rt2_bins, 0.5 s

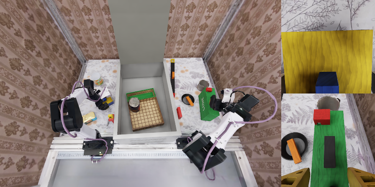R 214 -441 176, 70 -8 -71, -12 -99 -1, 44. L 293 301 31, 19 -30 -94, -84 -54 0, 92. Camera -108 3 845, 50 3 -87, 0 -100 -3

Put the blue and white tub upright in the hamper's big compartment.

0 128 128 128 128 128 128 136 128 128 130 127 128 127 163
